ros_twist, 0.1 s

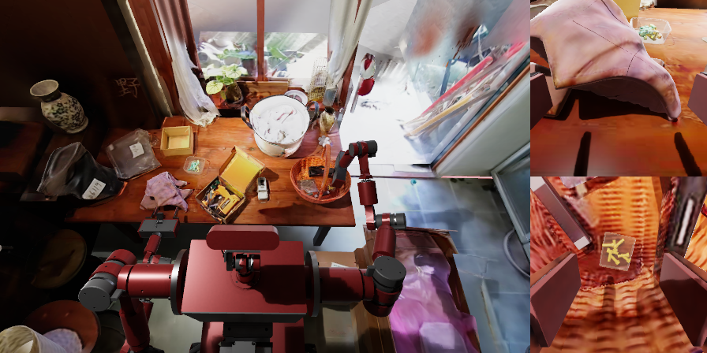R 573 -394 92, 7 6 -100, 97 -23 6, 53. L 392 414 83, 93 -1 -37, 0 -100 3, 92. Camera -160 -45 1350, 51 0 -86, 1 -100 1

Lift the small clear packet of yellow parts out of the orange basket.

right_twist: {linear: {x: 0.000, y: 0.012, z: -0.029}, angular: {x: 0.00, y: 0.00, z: 0.00}}
right_gripper: {position: 0.053}
left_twist: {linear: {x: 0.000, y: 0.000, z: 0.000}, angular: {x: 0.00, y: 0.00, z: 0.00}}
left_gripper: {position: 0.092}
